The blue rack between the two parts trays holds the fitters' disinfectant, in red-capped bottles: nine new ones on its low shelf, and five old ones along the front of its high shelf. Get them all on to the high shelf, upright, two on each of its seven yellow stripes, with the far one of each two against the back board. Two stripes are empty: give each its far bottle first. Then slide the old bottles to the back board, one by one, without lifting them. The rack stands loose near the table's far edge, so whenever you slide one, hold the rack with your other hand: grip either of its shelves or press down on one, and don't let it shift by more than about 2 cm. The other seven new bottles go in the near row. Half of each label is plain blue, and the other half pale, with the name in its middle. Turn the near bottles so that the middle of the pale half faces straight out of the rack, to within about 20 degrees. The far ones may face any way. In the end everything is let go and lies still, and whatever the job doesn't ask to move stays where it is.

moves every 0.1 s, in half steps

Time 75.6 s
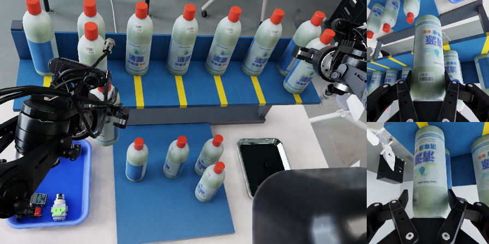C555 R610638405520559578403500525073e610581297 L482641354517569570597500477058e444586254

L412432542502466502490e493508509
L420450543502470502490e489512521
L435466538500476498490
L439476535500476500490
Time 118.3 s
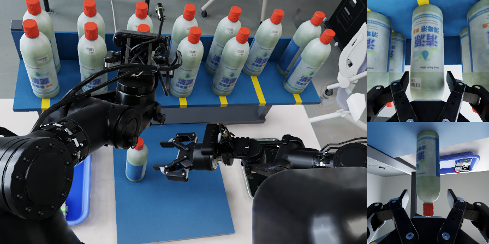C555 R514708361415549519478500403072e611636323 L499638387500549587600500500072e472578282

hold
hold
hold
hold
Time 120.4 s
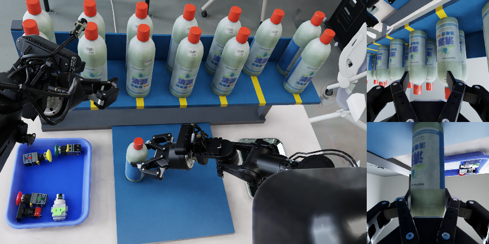C555 R499716364415549519478500403058e597648322 L479631363537551578590502456072e437594253

R502492498 L456498484500514496500
R500490500 L457498487500510496500
R500488502 L465500488500506498500
R500486504 L473500491500504500500
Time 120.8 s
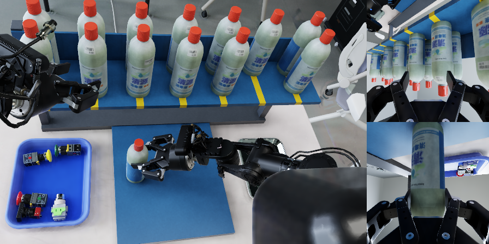C555 R500716363416550519478500402058e598647322 L472631360544550575586501449072e434599250

R500480504 L479500491500504500500
R498476504e516500502 L483500492
R498474504e516500502 L485502492500502498500
R498474504 L487500490
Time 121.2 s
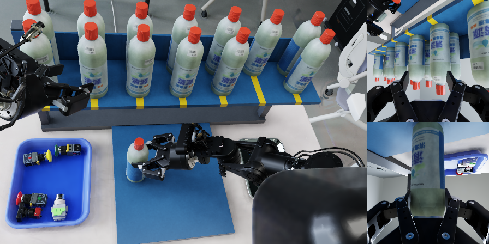C555 R500714363416551518478500402058e599646322 L469631358546549574585500447072e433601249

R500476502 L485500492500502500500
R496472503 L487500492
R495478505 L490500497e492514497
R495484507 L496500498e494512499
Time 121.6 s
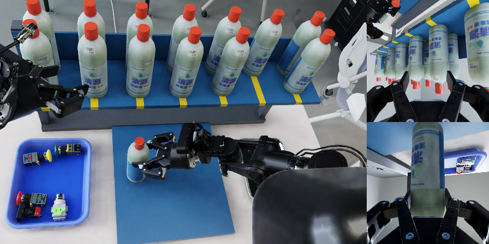C555 R500712362416551518478499402058e601644323 L468630357547549573584501446072e432602248

R497486508
R497486508 L496504500
R497488508 L498502500
R495488505 L498502500
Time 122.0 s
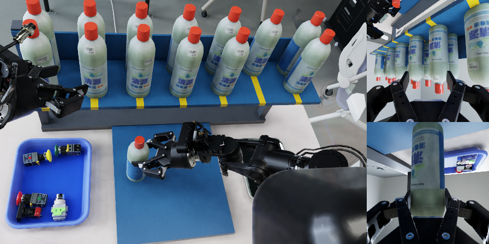C555 R500711362416550519478500402058e601644323 L468630357547549573584500446072e432603248

R498492504
R500496504
hold
hold
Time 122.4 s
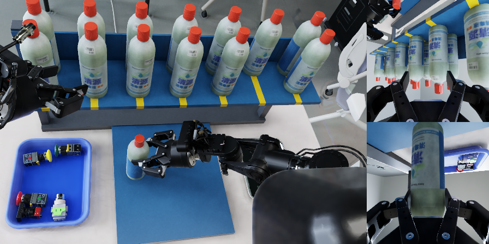C555 R499710363415550519478500402058e602644323 L467630357547549573584500446072e432603248

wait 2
R520500486500512502490
R540498473500524500490
R554498456498528500490
R558498453498530500490
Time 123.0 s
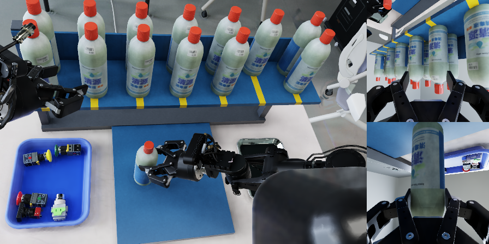C555 R508709358420550534461501408058e610643323 L467630357547549573584500446072e432603248

R541502465498522502490
R532514468500518502490
R534524472500520500490
R523522473498512498490
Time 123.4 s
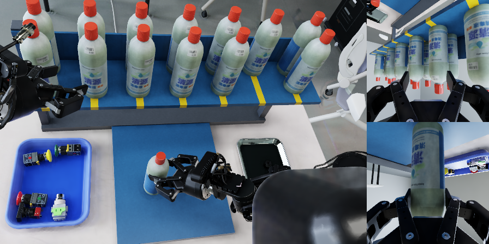C555 R515712353426550545448500415059e614645322 L467630357547549573584500446072e432603248

R508518483
R505520495500504502490
R503522494
R499516494
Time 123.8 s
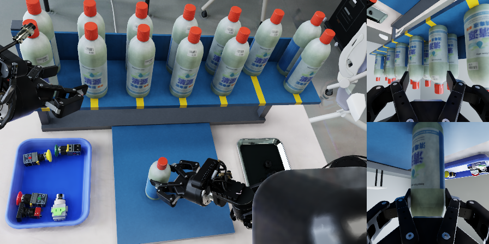C555 R516716351427550547445499416059e614647321 L467630357547549573584500446072e432603248

R497506496502498500520
R499504496502498500520
R500504496500500500516
R502506496
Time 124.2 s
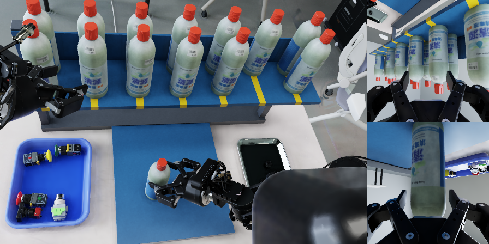C555 R516715352427548548445500416077e614647321 L467630357547549573584500446072e432603248

R501506494498486498500
R499506494500472498500
R507504505502468498500
R507504505500466498500
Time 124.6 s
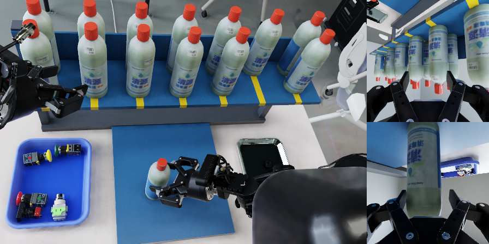C555 R515716349418549531464499407078e616645321 L467630357547549573584500446072e432603248

R507504505502466498500
R505504505502466498500
R506504503500468498500
R502502502502468498500
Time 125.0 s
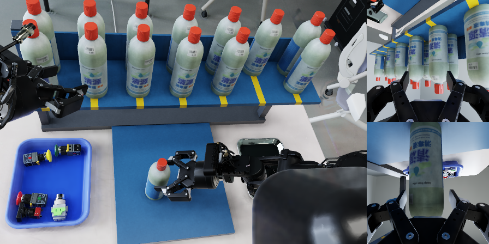C555 R515716349413549510488499401078e615644322 L467630357547549573584500446072e432603248

R502504500502472498500
R502504502500478498500
R500504500500486498500
R500504500500490498500
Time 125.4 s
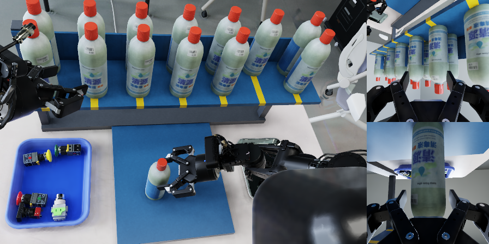C555 R515716350413549498502500400078e612645322 L467630357547549573584500446072e432603248

R500504496500494500466
R500502500500498500466
R500504498500498500477
R500504498500500498486
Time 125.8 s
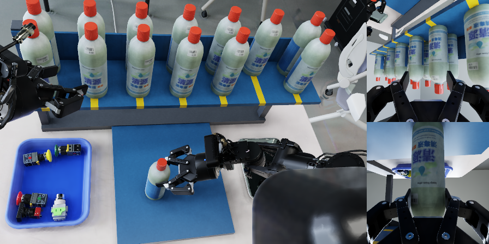C555 R515716350413549497504500400058e612645322 L467630357547549573584500446072e432603248

R500496498500500498487
R502488498500500498487
R502470500
R500454504
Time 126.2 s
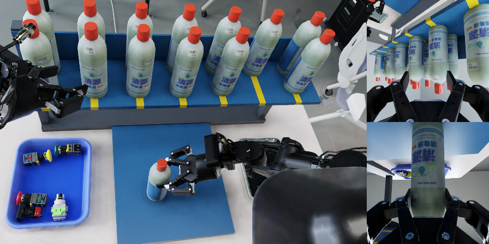C555 R516713348414551496504499400058e613642323 L467630357547549573584500446072e432603248

R497464506
R497482506
R498494504
R498494504
R498494504
R498494504
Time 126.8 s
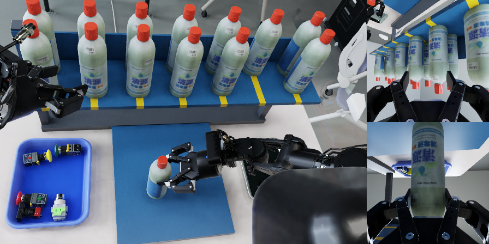C555 R515711349414550497504500400058e614640323 L467630357547549573584500446072e432603248

R498494504
R500496502
hold
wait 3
R509480505500506502490
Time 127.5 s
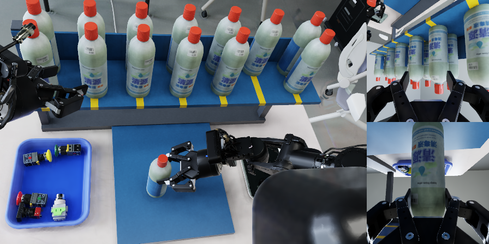C555 R515709349413550498503500400058e615639323 L467630357547549573584500446072e432603248

R521460513500514500490
R537432527500524500490
R546412532500530500490
R552400533502534500490
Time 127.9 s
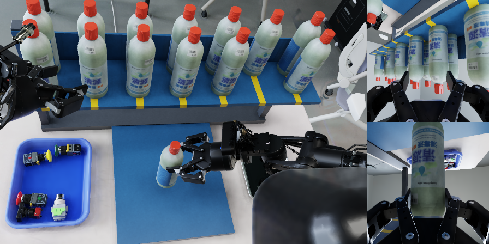C555 R523696354414550513485499401058e625629320 L467630357547549573584500446072e432603248

R553398531502536500490
R555400529502536500490
R555400529502534500490
R557400529502536500490
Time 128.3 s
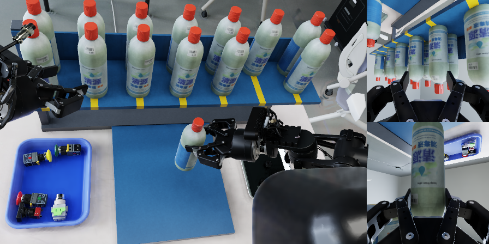C555 R534676360421550535459499409058e637617312 L467630357547549573584500446072e432603248

R557398527502536500490
R558400523504536499490
R558398521504536499490
R558400521504536500490
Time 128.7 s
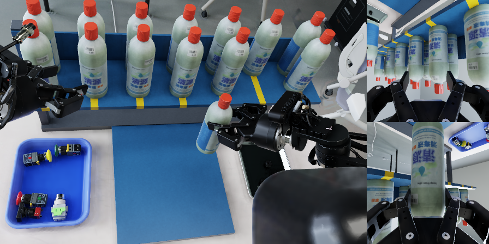C555 R546657365433551555436499423058e644608303 L467630357547549573584500446072e432603248

R556402521504536500490
R559408527504538499490
R558410533506538499490
R558420549504538499490
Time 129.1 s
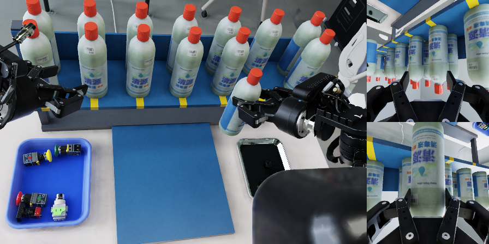C555 R559640371451551571417499444058e645602297 L467630357547549573584500446072e432603248

R557428561504536499490
R549446564504532499490
R539464561502530500490e468464502
R534478553500526498490e462458495
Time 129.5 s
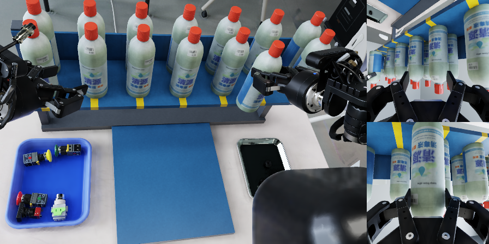C555 R568631383468550580407499464058e640597297 L467630357547549573584500446072e432603248

R538482555502528496490
R539486563504532499490
R529492546502522496490
R524502537502524496490e440460497
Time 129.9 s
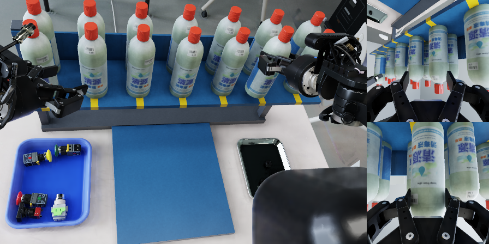C555 R575630393484550585402498483058e631589297 L467630357547549573584500446072e432603248

R527512540502530496490e426458497
R524506531503522492490
R515508524502516496490
R516516520502516498490
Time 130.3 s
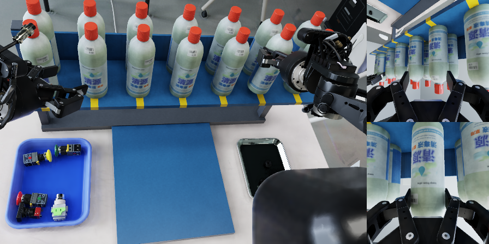C555 R579633398498550587400498498058e621584298 L467630357547549573584500446072e432603248

R516518518500516496490e453488502
R512512516500512496490e456488501
R507500511502506496490
R505502507
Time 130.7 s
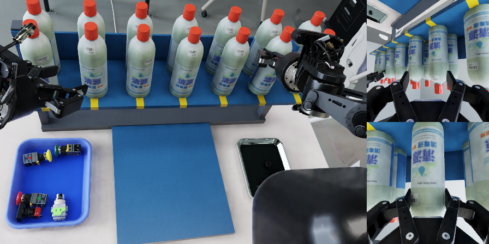C555 R580635400504550586400499505058e614583298 L467630357547549573584500446072e432603248

R507506507502504498490
R509514507500506498490e463490493
R507512505e457486489
R505500505503502494490
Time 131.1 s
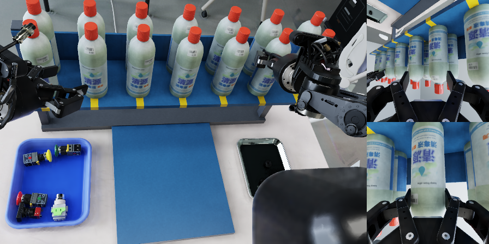C555 R581637401506550586400499508058e609581297 L467630357547549573584500446072e432603248

R506504503
R506506503500502496516
R506506503500500498516e467490488
R506506503500500498512e469490488
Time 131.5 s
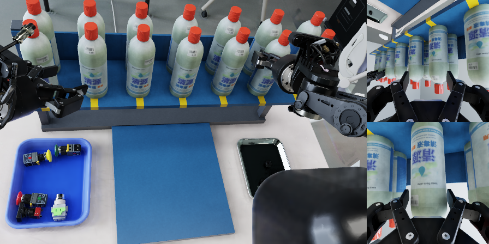C555 R581638401506549587400498508071e606580296 L467630357547549573584500446072e432603248

R506500501
R504504499
R506504499
R506504501
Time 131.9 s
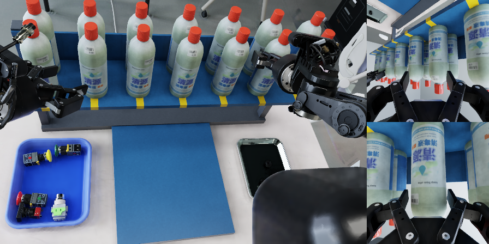C555 R581637401506549587400499508072e605580295 L467630357547549573584500446072e432603248

R504504500
R504504500
R502502500
R502502500
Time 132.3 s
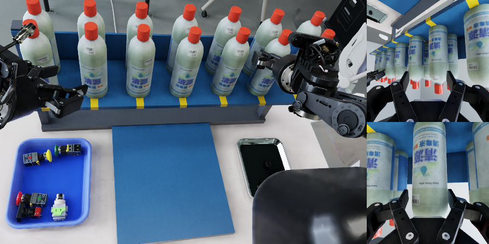C555 R581638401507549587400500508072e605579295 L467630357547549573584500446072e432603248

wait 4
R498496480
R497492459
R494490451502496500500
R494492451504492500500e498476453
